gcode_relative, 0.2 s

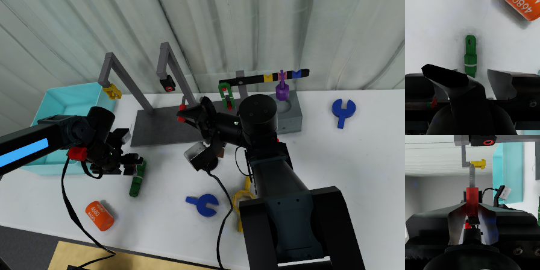R 451 37 251, 23 97 -2, -3 -1 -100, 15. L 367 256 72, 1 0 -100, -7 100 0, 50. Camera 165 -189 705, 45 32 -84, 20 -95 -26

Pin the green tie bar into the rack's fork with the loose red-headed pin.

T1 G91 G1 X0.0 Y0.0 Z0.0 A0.0 B0.0 C0.0 S0.0
T2 G91 G1 X-1.6 Y-3.2 Z-2.7 A0.2 B0.4 C-0.6 S51.5
